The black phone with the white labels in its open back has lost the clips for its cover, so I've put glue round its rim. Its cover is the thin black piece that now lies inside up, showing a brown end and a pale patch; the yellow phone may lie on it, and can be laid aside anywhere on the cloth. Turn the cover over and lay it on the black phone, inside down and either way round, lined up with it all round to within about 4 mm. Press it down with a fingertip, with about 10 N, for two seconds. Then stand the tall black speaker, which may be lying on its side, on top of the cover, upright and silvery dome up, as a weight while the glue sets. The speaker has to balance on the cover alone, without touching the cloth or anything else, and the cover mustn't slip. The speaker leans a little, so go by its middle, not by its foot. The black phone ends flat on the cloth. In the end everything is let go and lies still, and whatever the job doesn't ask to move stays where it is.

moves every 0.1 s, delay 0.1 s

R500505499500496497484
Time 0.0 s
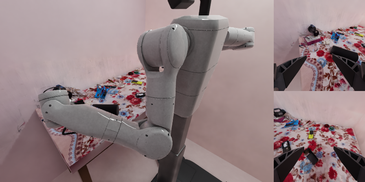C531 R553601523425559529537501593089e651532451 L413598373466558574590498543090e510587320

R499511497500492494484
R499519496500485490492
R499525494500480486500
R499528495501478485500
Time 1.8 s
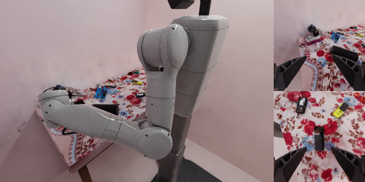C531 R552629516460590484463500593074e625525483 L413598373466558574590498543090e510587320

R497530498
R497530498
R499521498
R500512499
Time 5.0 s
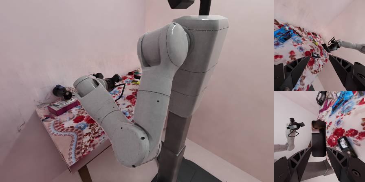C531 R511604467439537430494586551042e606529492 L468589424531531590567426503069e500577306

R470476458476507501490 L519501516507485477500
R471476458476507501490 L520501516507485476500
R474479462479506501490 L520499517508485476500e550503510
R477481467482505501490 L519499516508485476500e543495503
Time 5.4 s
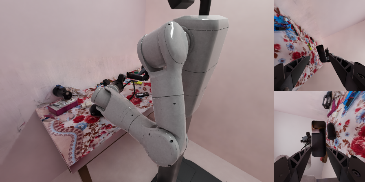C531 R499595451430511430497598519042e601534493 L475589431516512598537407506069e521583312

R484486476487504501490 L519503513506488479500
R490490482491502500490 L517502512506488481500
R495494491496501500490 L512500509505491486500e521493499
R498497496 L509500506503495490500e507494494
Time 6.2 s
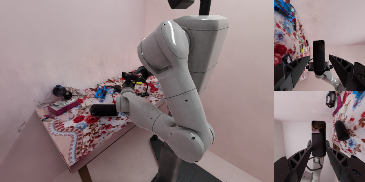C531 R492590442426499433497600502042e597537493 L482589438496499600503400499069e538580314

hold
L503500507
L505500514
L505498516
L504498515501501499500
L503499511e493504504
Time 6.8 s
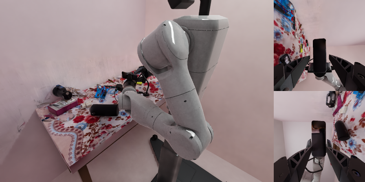C531 R492589442426499433497600502042e597537493 L484589443496499600503400499069e538582316

L502499508e493503501
L502500504
hold
hold
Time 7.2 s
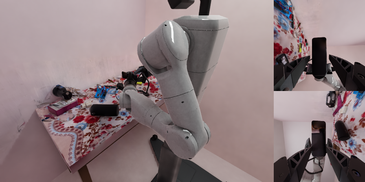C531 R492589442426499433497600502042e597537493 L485589445497498600502400498069e536583317

hold
L500500500500500500460
L500500500500500500460
L500500500500500500460
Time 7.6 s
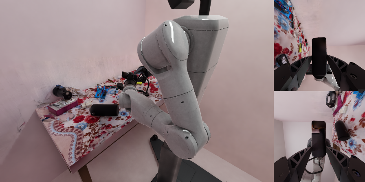C531 R492589442426499433497600502042e597537493 L485589445497498600502400498049e536583317

L500500500500500500460
L500500500500500500460
L500500500500500500460
hold
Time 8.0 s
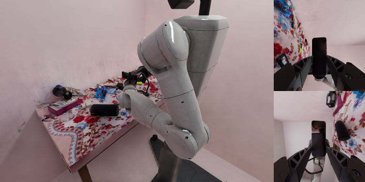C531 R492589442426499433497600502042e597537493 L485589445497498600502400498045e536583317

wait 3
R500500500500500500528
R500500500500500500528
R500500500500500500524
R500500500500500500506
hold
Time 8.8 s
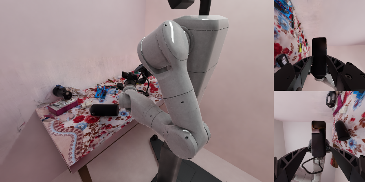C531 R492589442426499433497600502069e597537493 L485589445497498600502400498045e536583317

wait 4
R506500510 L497501493500502502490
R512500519 L494502486500503503490
R522505532507501502500 L496507490500509510490
R530508537514502504500 L501512497501516517490
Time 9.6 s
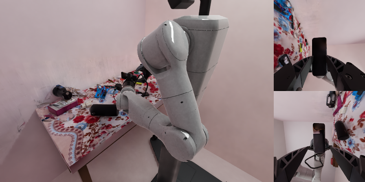C531 R496589446427499432496600503069e600536492 L484589442502498600506400498045e532583315

R532511534520503506500 L500513503501518520490e436504493
R532512528525502508500 L502513505501518520490e433500497
R532511523525502508500 L504514505501519521490
R531511523524502508500 L503514505501519521490
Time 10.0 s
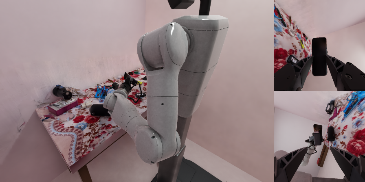C531 R509594458425513435486593534069e612531489 L486595443528500596532406491045e509583313

R532512522525502508500 L502512506502519521490
R532511522525502508500 L501512506502519521490
R532511522524503508500 L501512506502519521490
R532511522524503508500 L500511506502518520490
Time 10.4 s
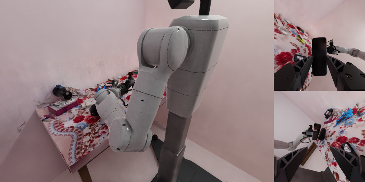C531 R522600467422526444476571566069e625528483 L488601445552510585554419476045e489581319

R532511521525502507500 L501511506502518520490
R532511521525502508500 L501511506502518521490
R532511522525502508500 L501511506502519521490
R534513521524502507500 L501510506502519520490
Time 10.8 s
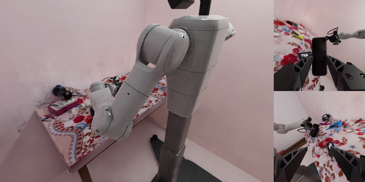C531 R535604476417534457470537588069e635525475 L490607446568526568566438458045e474577329

R530511519521502506500 L501510507502518520490
R527512517518503505500 L502510508502518520490
R520508513513502504500 L503510507502519520490
R515507509508501502500 L503509507502519520490
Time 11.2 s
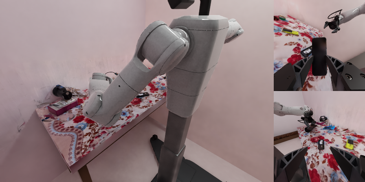C531 R545608483412537469469506595069e641523469 L491614447574547549567459438045e465572340

R508504505505501501500 L503509508502519520490
R504502502 L504510508503519519490
R502500501 L504510507503519519490
L504511506502519520490
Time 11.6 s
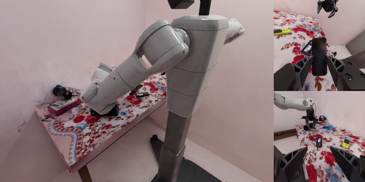C531 R548609484411537472470499595069e642523468 L492619449568567530556480420045e460566352

L504510507502519520490
L505510507502519519490e492481529
L505509506501517517490e493481526
L501508506501515516490
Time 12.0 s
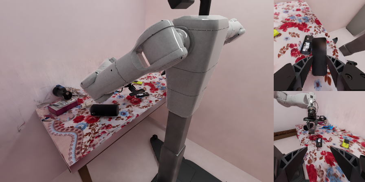C531 R548609484411537472470499595069e642523468 L493625451553584515536494407045e457561362

L502504505502511511490
L503502503501508507490
L502501502500504504490
L503499501e498494504
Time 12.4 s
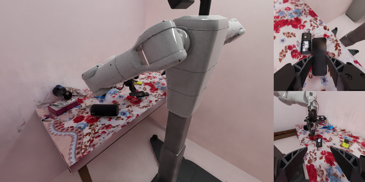C531 R548609484411537472470500595069e642523467 L493627452541591510523500403045e457557368

L501500500e497495501
hold
hold
hold
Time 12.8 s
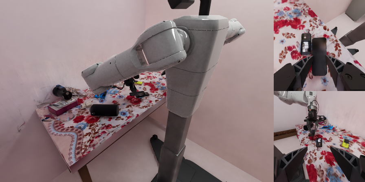C531 R548609484411537472470500595069e642523467 L494627453541591509523500403045e457556370

hold
L505503510
L511506520500499499490
L521509535501500498490
L526511544501500497490
L524515535
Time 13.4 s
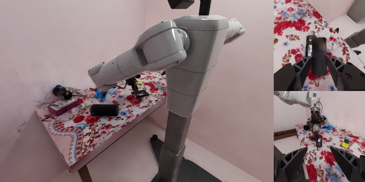C531 R548609484411537472470500595069e642523467 L498631463542590510524500403045e461558378

L517518523
L508516510
L505512503
L502510501
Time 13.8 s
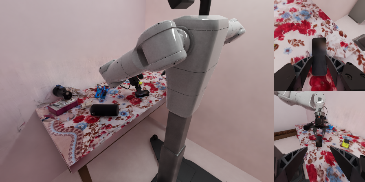C531 R548609484411537472470500595069e642523467 L503636471543590511524500403045e469559387

L503510500
L503506500
L503502499
L502500500
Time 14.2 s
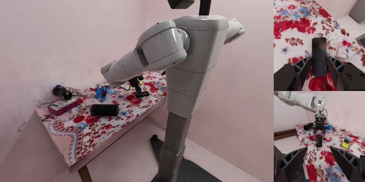C531 R548609484411537472470500595069e642523467 L503639471543590511524500403045e470560388

L502500500
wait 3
L501501500500500500515
L501500500500500500515
L501500500500500500512
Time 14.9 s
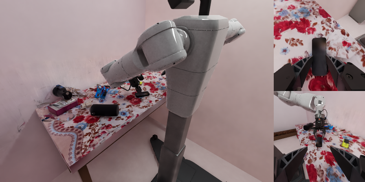C531 R548609484411537472470500595069e642523467 L504639471543590511524500403052e470560388

hold
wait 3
L500493500
L499485499
L497488500
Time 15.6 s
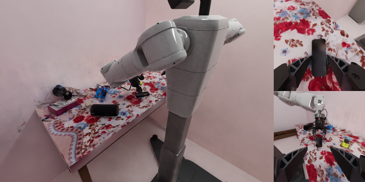C531 R548609484411537472470500595069e642523467 L505638471543590510524500403058e470560388

L496495501
L498499500
L498499500
L498499500
L498499500
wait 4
L500500500500500500460
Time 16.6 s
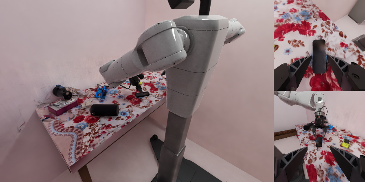C531 R548609484411537472470500595069e642523467 L504636471543590511524500403058e469559387

L500502500500500500460
L500502500500500500460
L501501500500500500476
L502500500500500500493
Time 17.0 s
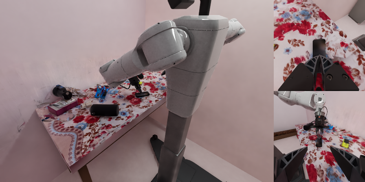C531 R548609484411537472470500595069e642523467 L503636471543590511524500403004e469559387

hold
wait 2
L501505500
L501507500
L501507499
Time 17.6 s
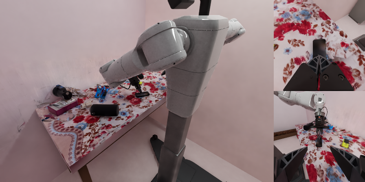C531 R548609484411537472470500595069e642523467 L503637471543590511524500403000e469559387

L501505500
L501505500
L501505500
L501505500
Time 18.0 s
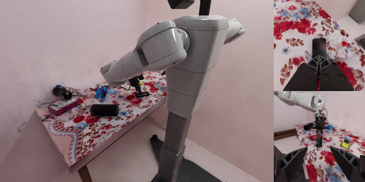C531 R548609484411537472470500595069e642523467 L504638471543590511524500403000e470560388

L501505500
L500504498
L499504497
L499504496
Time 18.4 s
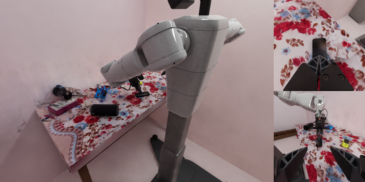C531 R548609484411537472470500595069e642523467 L504639472543589511524500403000e470560388

L499504496
L499505496
L499505497
L499506497
L499506497
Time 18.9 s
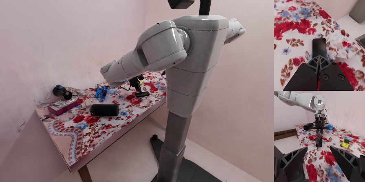C531 R548609484411537472470500595069e642523467 L504639472543589512524501403000e470560388

L498505496
L498505495
L498504495
L498505495
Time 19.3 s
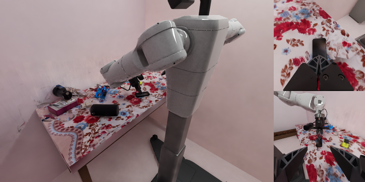C531 R548609484411537472470500595069e642523467 L504639472544589512524501403000e470560387

L498506496
L499506497
L499506497
L498505497
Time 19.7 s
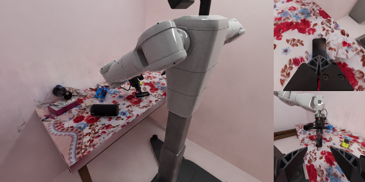C531 R548609484411537472470500595069e642523467 L504639471544589512524501403000e470560387

L498505496
L498504495
L498504495
L498505496
L498505497
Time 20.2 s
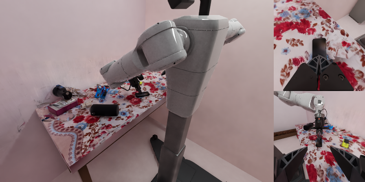C531 R548609484411537472470500595069e642523467 L504639471544589512524501403000e469560387

L498505497
L498505497
L498505497
L500500500500500500500
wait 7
L498489499500500500540
L496477498500500500540
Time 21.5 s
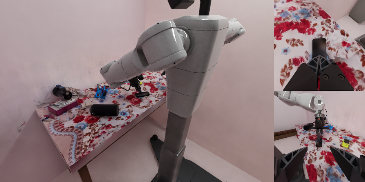C531 R548609484411537472470500595069e642523467 L504638471544589511524500403006e468560386

L480463489501502501540
L467457479501504502540
L455461471500504502540
L452465467500504502529
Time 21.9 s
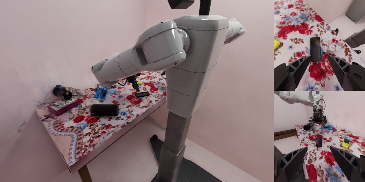C531 R548609484411537472470500595069e642523467 L496625464543590509520500402069e461554380

L450468465500504503512
L451467464501505503500e474469467
L451471464501505503500e477468467
L446476462500504504500
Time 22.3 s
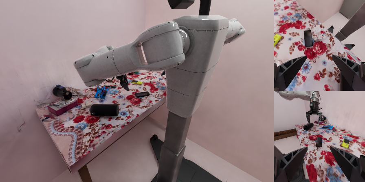C531 R548609484411537472470500595069e642523467 L477612448541591505512501401089e451546367

L448492461500505503500
L448507461500505503500
L449515459499504503500
L450517458499504502500e496490477
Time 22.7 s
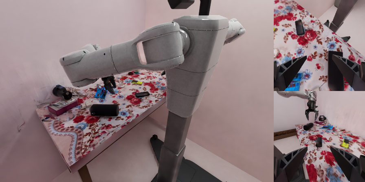C531 R548609484411537472470500595069e642523467 L456611432537593502502501400089e446540355

L455516462499504502500e496489482
L457512467499503503500
L470507478
L480505484500501501500
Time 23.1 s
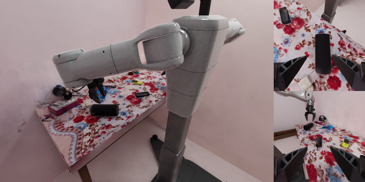C531 R548609484411537472470500595069e642523467 L438617417534594499496500400089e445537348

L491503493e498492499
L497501497e498492501
L498496501
L499497502
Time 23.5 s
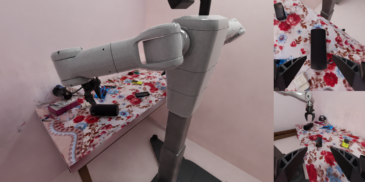C531 R548609484411537472470500595069e642523467 L435619414534594498495499400089e445535347

L500498502
L500498502
hold
hold
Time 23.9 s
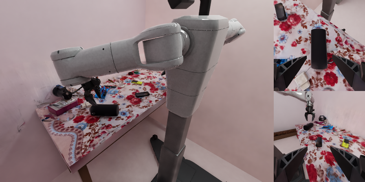C531 R548609484411537472470500595069e642523467 L435618414534594498495500400089e445536347

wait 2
L504512500
L508524500
L515539497
L518546497
L516538496e503510508
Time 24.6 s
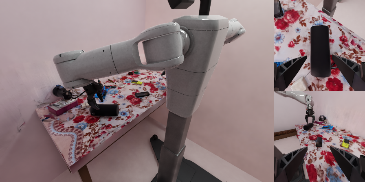C531 R548609484411537472470500595070e642523467 L438629415533594500495501400089e446538348

L512527496e502505507
L505515499
L504510500
L503507499
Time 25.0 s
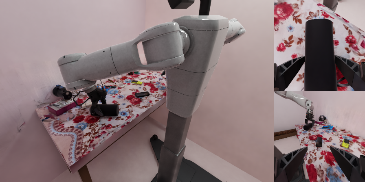C531 R548609484411537472470500595070e642523467 L442638415534594499495501400089e446541350

L502504498
L501502499
L501501499
L501501499
L501501499
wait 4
L500500499499500500460
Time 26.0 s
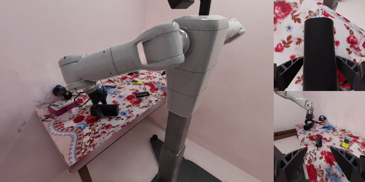C531 R548609484411537472470500595070e642523467 L442640414534594499495500400089e447542350

L500500499499500500460
L500500501500500500460
L500500500500500500460
L500500500500500500460
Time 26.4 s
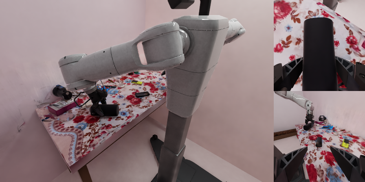C531 R548609484411537472470500595070e642523467 L442640414534594498495500400073e447542350

L500500500500500500460
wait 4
L500489500
L500477500
L498458503
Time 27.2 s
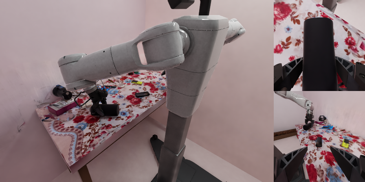C531 R548609484411537472470500595070e642523467 L443638413534594497494499400073e446541349

L497445504
L505452514509506505490
L514465522515511510490
L525479525518514512490
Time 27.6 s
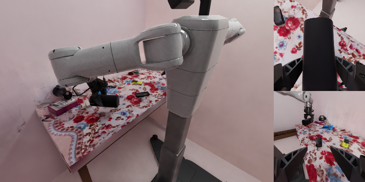C531 R548609484411537472470500595070e642523467 L445621417530596502489505401073e445534343

L526486527519516513490
L529489526519516512490
L529490526519516512490
L529490525518516513490
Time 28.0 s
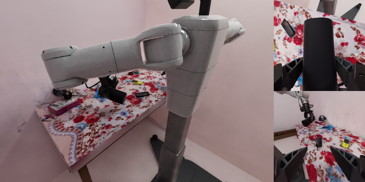C531 R548609484411537472470500595070e642523467 L456615428513596524464527411073e445532336

L530491526518516513490
L531491526518516512490
L531492525518516512490
L531492525518516512490
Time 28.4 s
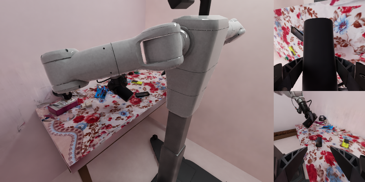C531 R548609484411537472470500595070e642523467 L467612440503588547438538432073e446535334

L532492526518516512490e504517501
L533491526519516512490e504519503
L534492526519516511490
L533493525518516511490
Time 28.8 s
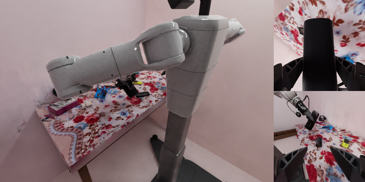C531 R548609484411537472470500595070e642523467 L479608452500572569417539460073e447540336

L532492526518516512490
L532492526517516512490
L532491526518516512490
L531491527519516512490e506518516
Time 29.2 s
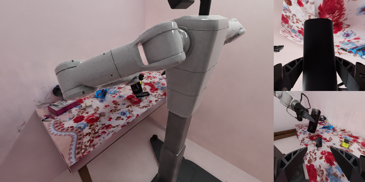C531 R548609484411537472470500595070e642523467 L492605463507552585405528491073e448546341

L531492526518516513490e507518518
L530497525517515512490
L529502525517515511490
L517517515510508506490
